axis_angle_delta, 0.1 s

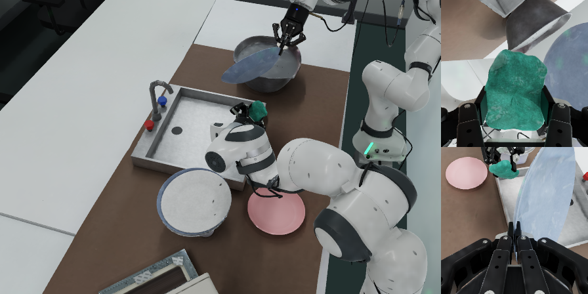R 427 -331 356, 22 68 -70, 97 -24 8, 5. L 457 -126 242, -13 -94 -30, 79 -28 54, 56. Camera 301 799 1192, 19 -60 -77, -96 -29 0

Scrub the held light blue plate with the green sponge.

right position: 0.6 -0.3 -0.2; rotation: 0.21 0.64 -0.74 26.8; gripper: 0.0
left position: 1.7 -5.9 -1.0; rotation: -0.95 0.32 0.08 7.3; gripper: 1.6
